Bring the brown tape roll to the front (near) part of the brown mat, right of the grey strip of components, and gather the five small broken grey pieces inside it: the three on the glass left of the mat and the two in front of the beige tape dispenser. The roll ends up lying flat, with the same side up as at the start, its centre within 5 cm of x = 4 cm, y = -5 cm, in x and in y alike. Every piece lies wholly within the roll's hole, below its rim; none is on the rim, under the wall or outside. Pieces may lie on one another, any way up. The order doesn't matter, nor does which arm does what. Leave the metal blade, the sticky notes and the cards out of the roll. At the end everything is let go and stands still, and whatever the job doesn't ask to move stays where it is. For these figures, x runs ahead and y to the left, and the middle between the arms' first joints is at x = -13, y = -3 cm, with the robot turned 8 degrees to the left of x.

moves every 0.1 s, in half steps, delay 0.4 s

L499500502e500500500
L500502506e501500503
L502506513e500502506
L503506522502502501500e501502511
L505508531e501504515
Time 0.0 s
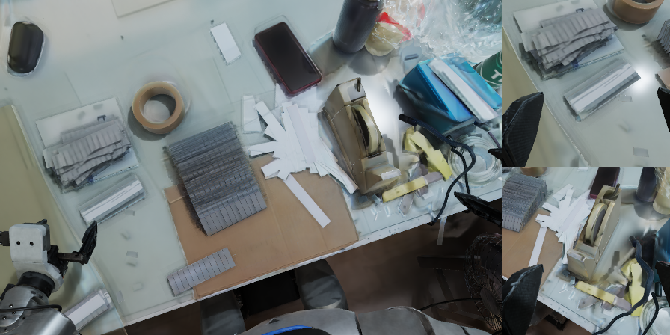C578 R580653282437556554569507572083e593643219 L423681265508561579600494494082e440673202

L507510538504502501500e503504518
L509514545506502502500e504504520
L513514552506504502500e505504523
L517512560508504501500e505504529
L519510565508502501500e505502531
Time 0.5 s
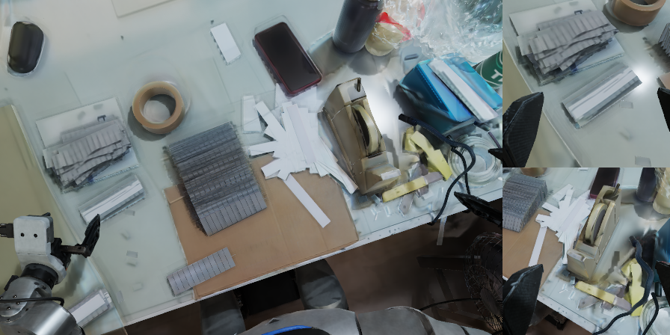C578 R580653282437556554569507572083e593643219 L423683268508561579600494494082e440673204

L522510568509500499500e506502533
L527508572511500499500e507500536
L533506575511498499500e509500537
L534502578511496499500e509498538
L536500579511494497500e510494541
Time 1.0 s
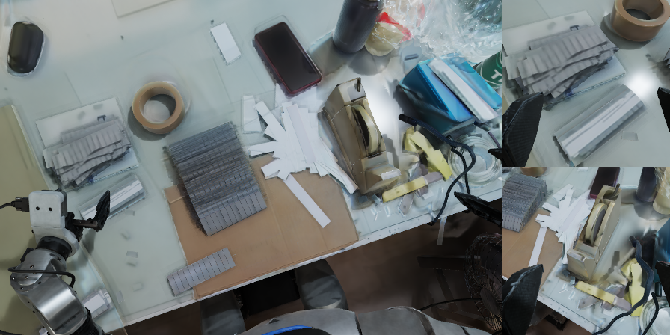C578 R580653282437556554569507572083e593643219 L426686280509557581600495493082e441674209

L538500577512492495500e510494541
L539498574510490495500e512494542
L540494572510488495500e513490544
L539494567508486494500e513488544
L537494562506484494500e514486542
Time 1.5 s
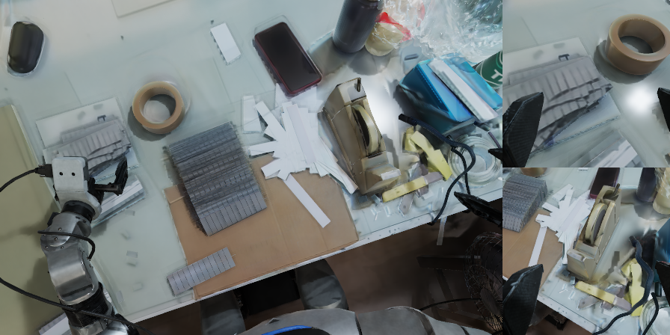C578 R580653282437556554569507572083e593643219 L431689296505552585600495497082e443674217

L534496557502480494500e516484543
L532496550500478494500e516484543
L530498543497476495500e516482541
L526498536497476497500e518482537
L522500530494476498500e518482535
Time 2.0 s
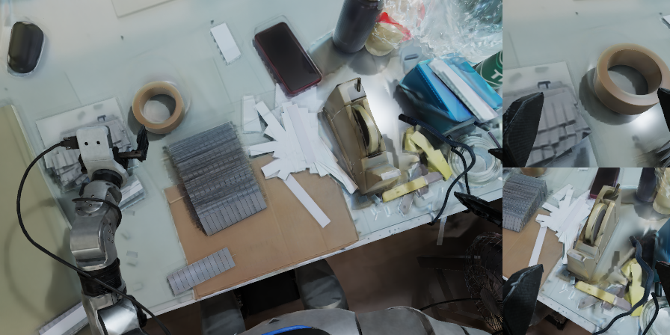C578 R580653282437556554569507572083e593643219 L439690310497549587599492508082e446672226

L518500523492474498500e516480535
L513500517492474499500e517480533
L511500512492474499500e516480530
L510498507491476501500e516480528
L507496504491476503500e515480526
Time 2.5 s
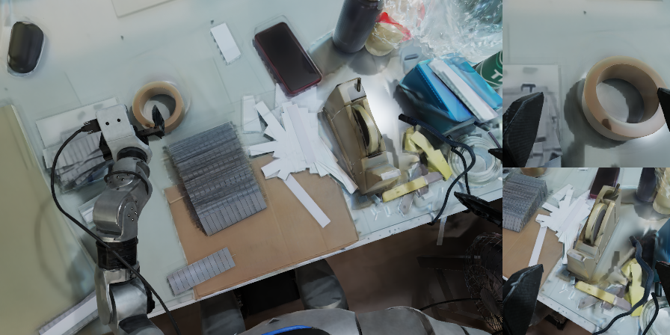C578 R580653282437556554569507572083e593643219 L443692317480554582595491530082e450669234

L506494500491478503500e515480524
L506494500491480503500e514482521
L504490499493484502500e511484518
L506490500495488503500e510486514
L504486501497492503500e507488511
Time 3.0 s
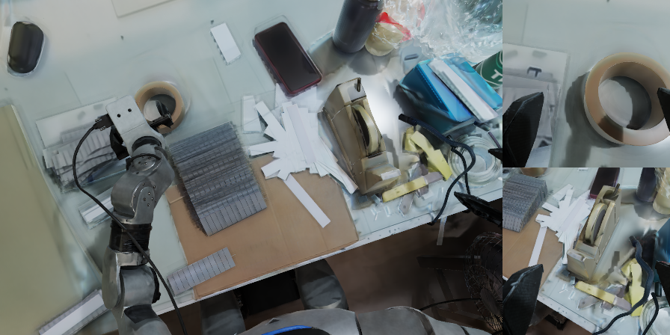C578 R580653282437556554569507572083e593643219 L444694317465560572588496547082e452666239

L507484504e506490508
L506482508e504492508
L508482509
L507482511
L507482511
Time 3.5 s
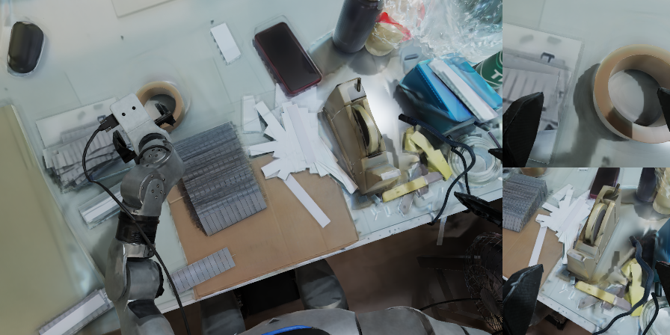C578 R580653282437556554569507572083e593643219 L443695315456564563583502556082e454664241

L506486508
L503492505
L501494503
L501496503
hold
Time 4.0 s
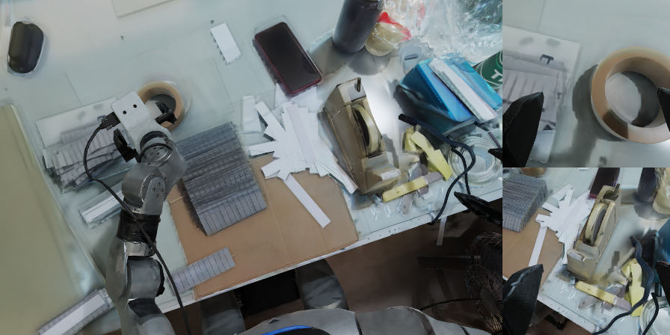C578 R580653282437556554569507572083e593643219 L444694315456564563583502556082e454663242

hold
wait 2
L494520504500498500460
L490538512500498500460
L484548516501498503470
L482552515499498504489
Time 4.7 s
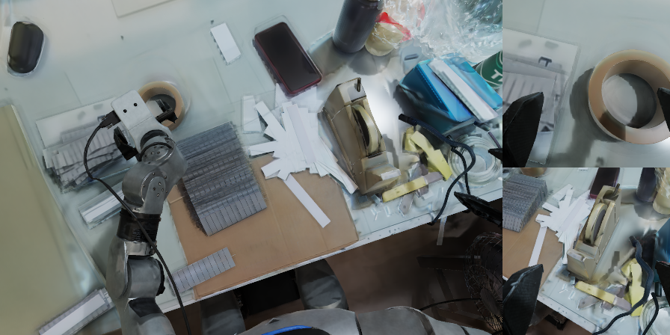C578 R580653282437556554569507572083e593643219 L444693316456563564583501556082e455663242

L483546513
L484542510
L486526504501500504469
L491512501501500504469
L492506498499500504481
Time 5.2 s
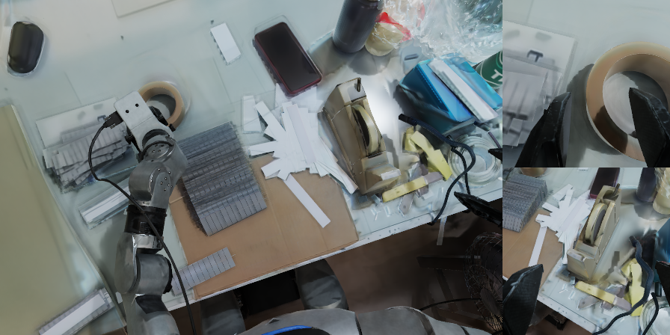C578 R580653282437556554569507572083e593643219 L443702319457564563582500557039e458664244

L493508496497500503491
L496474492497500503491
L497442489497500503491
L505418485
L514412483
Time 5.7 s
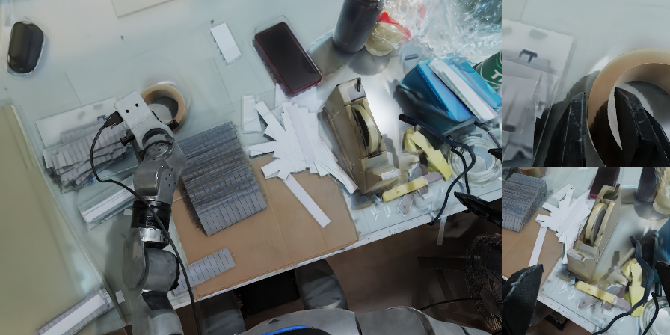C578 R580653282437556554569507572083e593643219 L442705320456563564582499557018e460663245

L512438489
L511466497
L506486502
L499490502
L499490502
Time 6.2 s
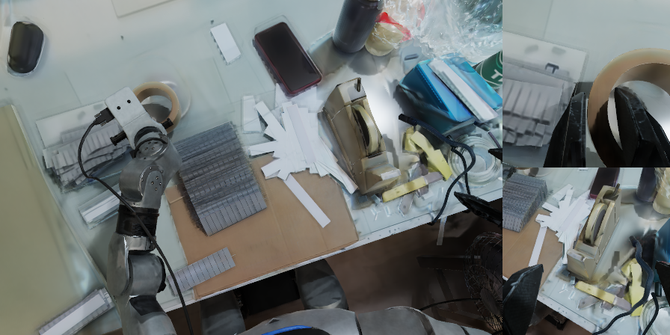C578 R580653282437556554569507572083e593643219 L441693317454563562582503558018e455661243

L499490502
L499492502
L501496503
hold
hold
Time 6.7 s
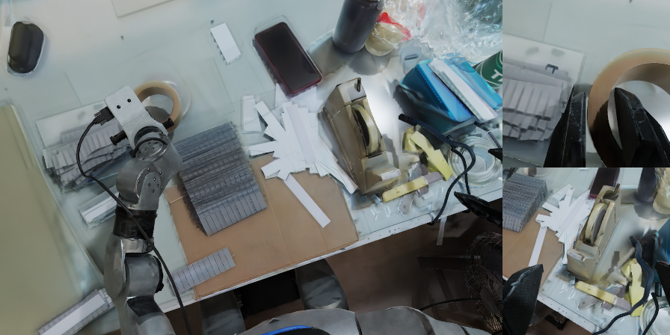C578 R580653282437556554569507572083e593643219 L442691316455563563582502557018e454661243

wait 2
L525500481500516500490
L550498463500534500490
L587496439500556500490
L610492430501568498490
L622492421501574498490
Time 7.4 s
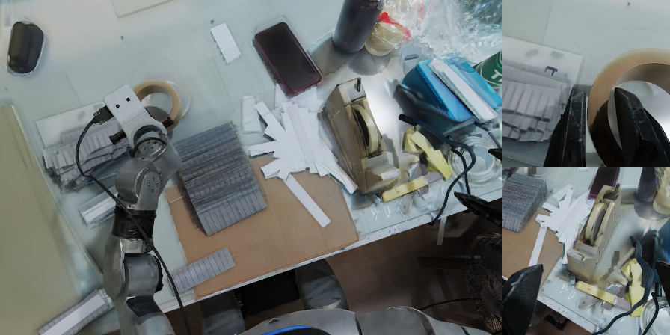C578 R580653282437556554569507572083e593643219 L442690316456563564583501556018e453662241

L622492419501576498490
L622496415501576498490
L621502411501574498490
L622506407501570498490
L623510405498568499490
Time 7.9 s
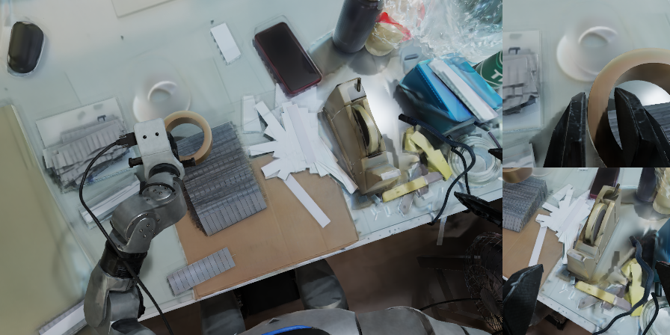C578 R580653282437556554569507572083e593643219 L459690303485563576598501519018e446667231

L624516401498566499490
L623522399496566501490e516528495
L610534407496558499490
L593540420497552501490
L551562451497530503490
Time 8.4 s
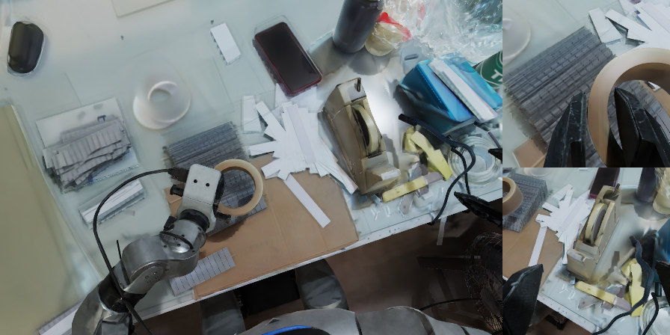C578 R580653282437556554569507572083e593643219 L488689283530561573592501462018e443670224

L525576474497514501490
L505572491
L503554499
L500530500500498500517
L501518496498498499517
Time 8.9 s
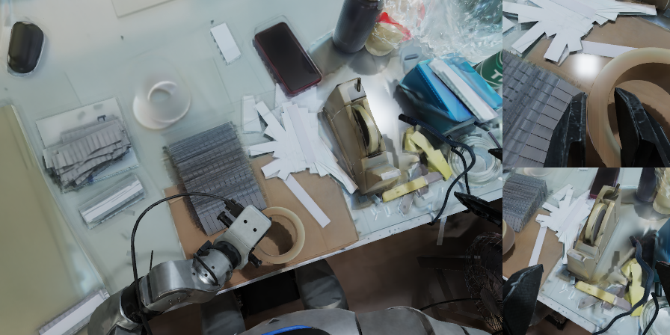C578 R580653282437556554569507572083e593643219 L506696269552562558575499434018e446675223

L500512494497500501513
L501512492
L501512492
L498512493
L501510492
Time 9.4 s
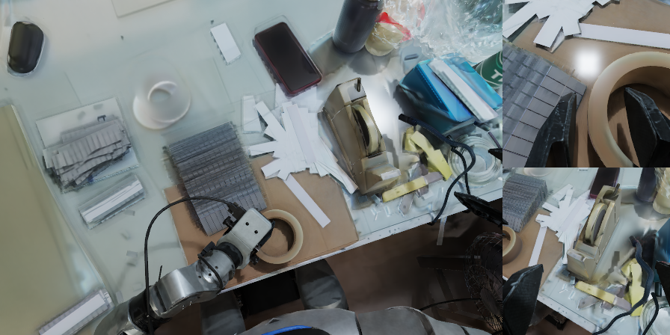C578 R580653282437556554569507572083e593643219 L506703270552561559575500434033e447678218

L499506496
L501504496
hold
hold
hold
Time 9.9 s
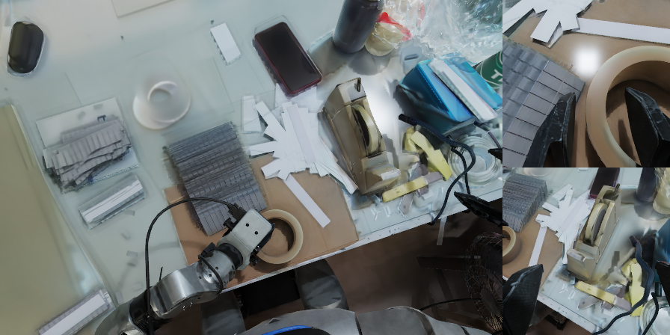C578 R580653282437556554569507572083e593643219 L506704269552563558575500434034e447678217

hold
L500468500
L500436500
L459426495496496501500
L419438491491492501500
L375468490490486505500
L368482492491486503500
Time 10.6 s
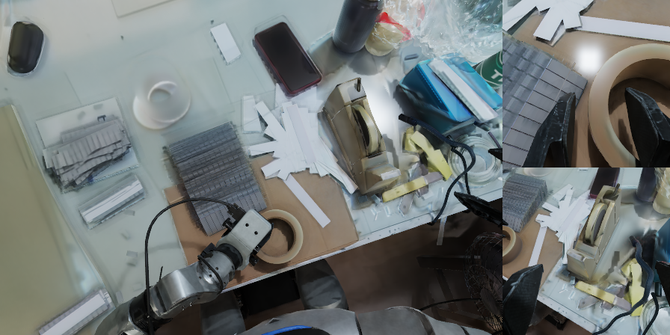C578 R580653282437556554569507572083e593643219 L505700270550563560576502435034e445676216

L361498487490480505500
L354502489493474508500
L356510479488464511500
L357514473484456516500
L362518464481452515500
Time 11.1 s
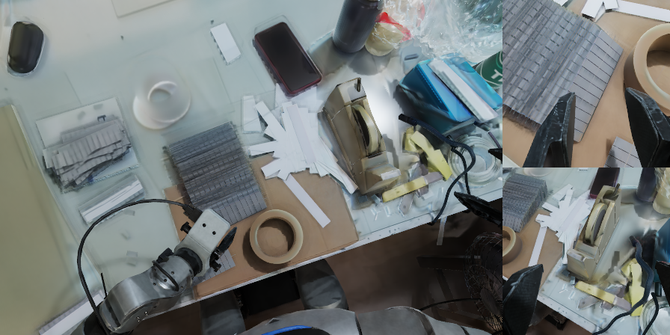C578 R580653282437556554569507572083e593643219 L485695265544570556580498440034e437667210

L365524455477452514500e501448452
L388518462480460510500e502458467
L409510475485468508500
L448500492495480503500
L470498495497490501500
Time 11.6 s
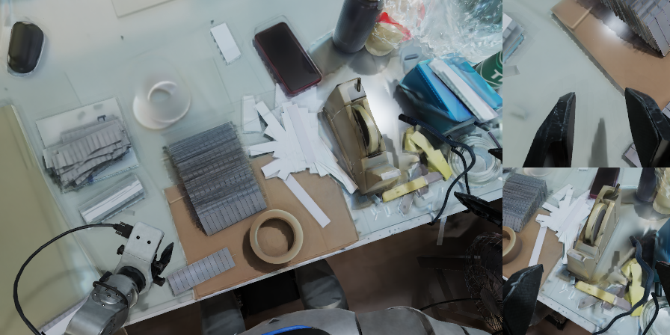C578 R580653282437556554569507572083e593643219 L455703255521583552594498466034e434656192

L487492502
L490492505
L488492505
L488494505
L493496502
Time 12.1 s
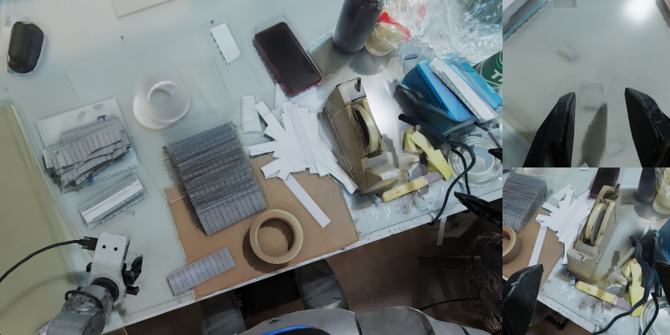C578 R580653282437556554569507572083e593643219 L442706249510588546598498482034e434651188

L495496503
L497496501
hold
hold
hold
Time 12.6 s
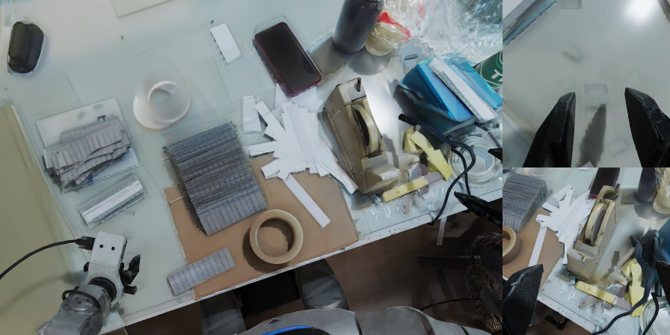C578 R580653282437556554569507572083e593643219 L441705250509588547598499483034e434651188

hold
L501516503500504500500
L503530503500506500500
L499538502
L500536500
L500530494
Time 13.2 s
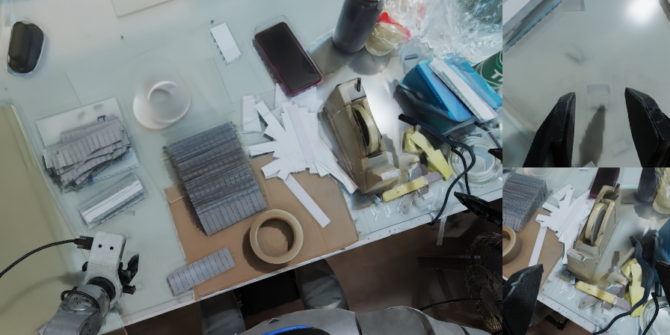C578 R580653282437556554569507572083e593643219 L441705250509588547598499483034e434651188

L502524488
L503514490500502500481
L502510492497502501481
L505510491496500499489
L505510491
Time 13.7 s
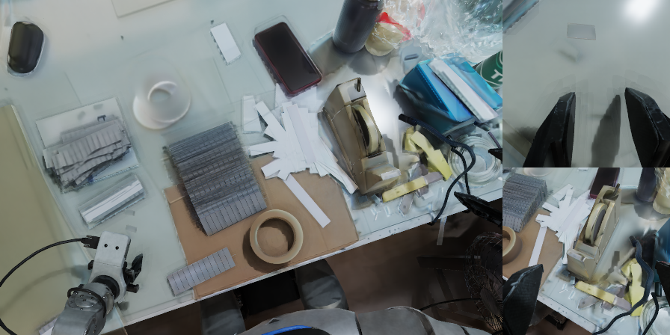C578 R580653282437556554569507572083e593643219 L441711250510588547598499480034e434654188

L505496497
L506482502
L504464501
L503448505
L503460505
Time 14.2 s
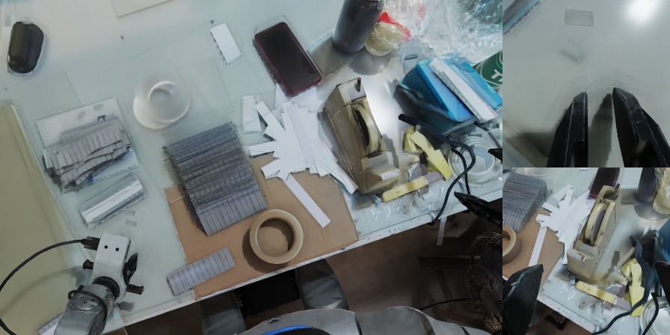C578 R580653282437556554569507572083e593643219 L440711250509587548598501480016e434653188

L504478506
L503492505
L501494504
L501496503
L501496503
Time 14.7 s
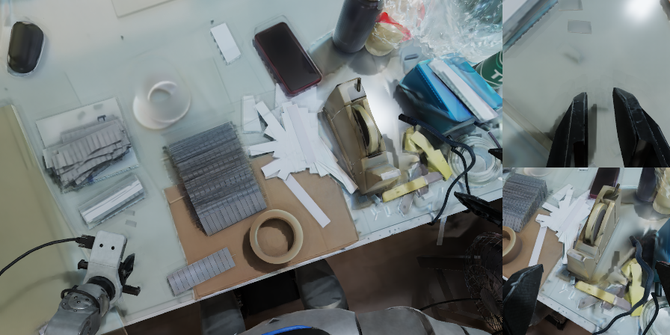C578 R580653282437556554569507572083e593643219 L441705250510588546598499480016e434650188

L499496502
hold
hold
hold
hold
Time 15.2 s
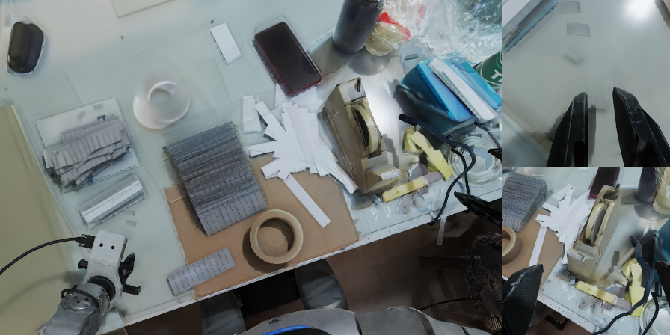C578 R580653282437556554569507572083e593643219 L441704250510588547598499480016e434650188

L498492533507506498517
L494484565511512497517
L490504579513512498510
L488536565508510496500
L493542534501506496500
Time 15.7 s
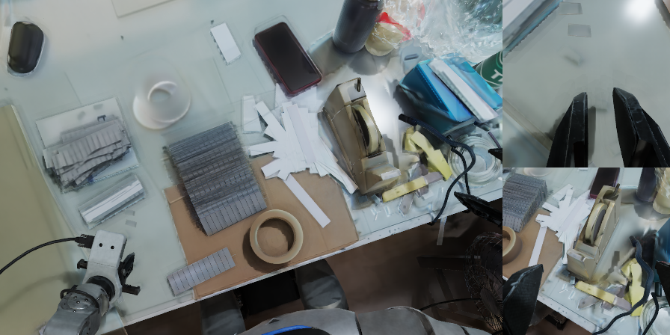C578 R580653282437556554569507572083e593643219 L441704251511587547598499480019e434650189

L493524510
L494510498
hold
hold
hold
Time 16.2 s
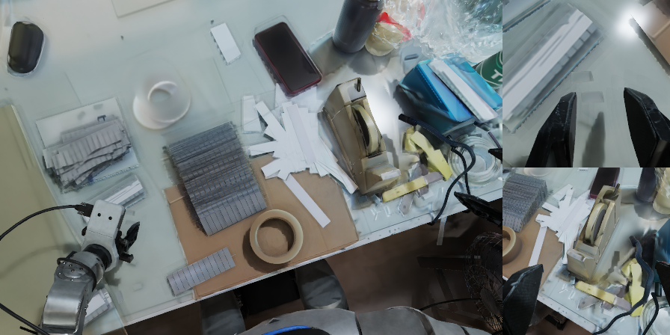C578 R580653282437556554569507572083e593643219 L440705266518582554596498472032e432655198

hold
hold
hold
hold
hold
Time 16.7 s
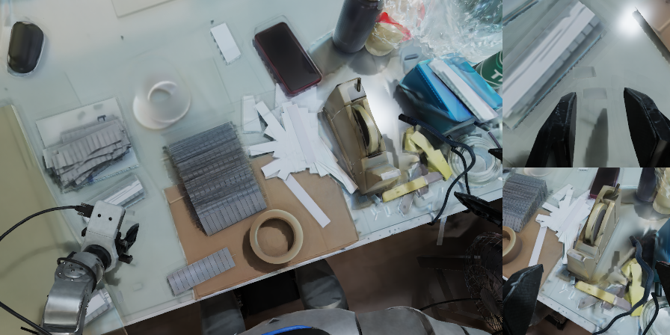C578 R580653282437556554569507572083e593643219 L440705265517583554596498472032e432655198

L500512500500498500500
L497526501500496500500
L496532501
L494534498
L496528492
L500524487
L501514490499500502483
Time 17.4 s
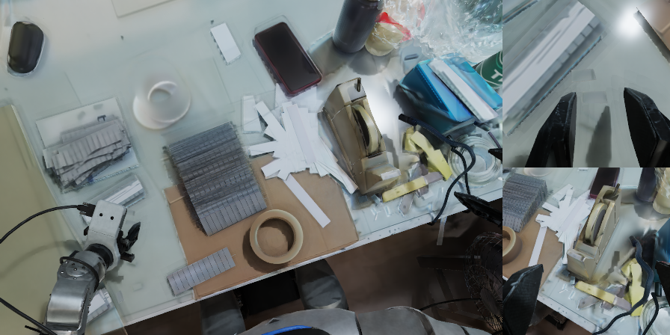C578 R580653282437556554569507572083e593643219 L440708266517582554596498473032e433657198

L501510490497500501483
L504510489494500498490
L504510489
L502496492
L503482499
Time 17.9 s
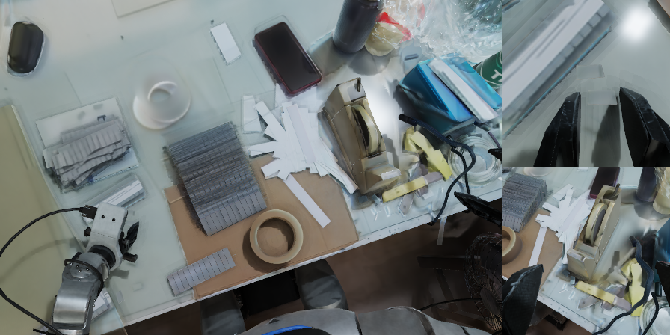C578 R580653282437556554569507572083e593643219 L439711266515581556596500474020e433659198

L503464499496500499506
L503448503
L502458501
L503476503
L501490503
